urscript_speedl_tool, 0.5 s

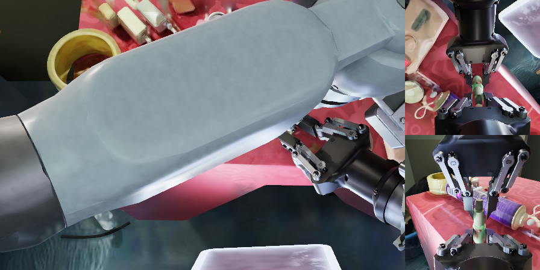R 33 689 289, -65 40 65, 71 0 71, 22. L 37 650 286, -18 96 21, -73 1 -68, 21. Camera 704, -9 93 37, 100 10 0

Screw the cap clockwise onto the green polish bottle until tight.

speedl(in_tool([0.000, 0.000, 0.000, 0.00, 0.00, 0.00]), a=5) # right
rq_move(255) # right
speedl(in_tool([0.000, -0.001, -0.002, 0.12, 0.01, 0.41]), a=5) # left
rq_move(255) # left
